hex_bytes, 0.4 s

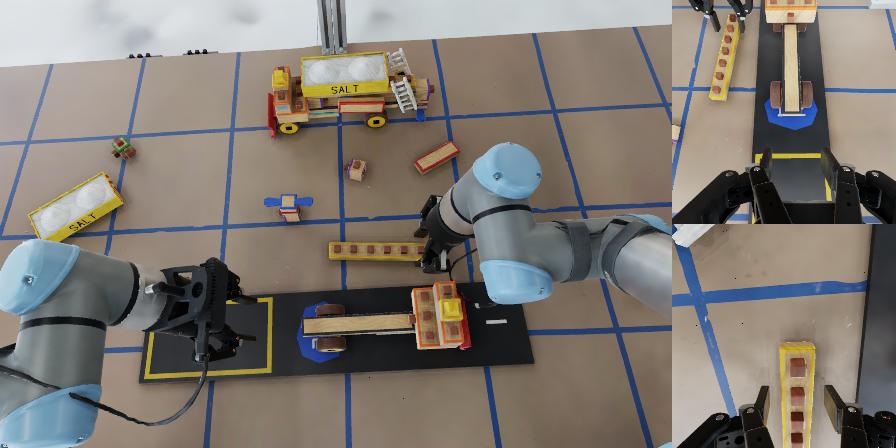R 117 782 282, -24 97 1, -3 0 -100, 56. L -174 665 129, 48 88 2, 4 0 -100, 54. Camera 807, -5 92 40, 100 6 0

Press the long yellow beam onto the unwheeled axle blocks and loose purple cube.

80B7FF82B80080080069C80080080080080080062A
